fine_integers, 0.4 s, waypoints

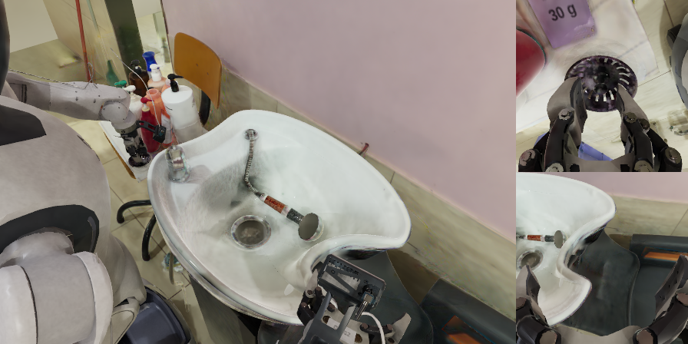R 352 -453 454, 90 35 -27, 36 -93 -2, 126. L 320 497 34, 9 0 -100, -49 -87 -4, 33. Camera 90 -564 945, 42 57 -71, 81 -59 0
35208,-45303,45414,-22966,-4069,-17385,12620,32024,49741,3376,-30146,7940,-1287,3282

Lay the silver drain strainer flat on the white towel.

35249,-45272,45465,-22976,-4084,-17398,12620,30036,48717,11376,-30101,8013,-1267,7981
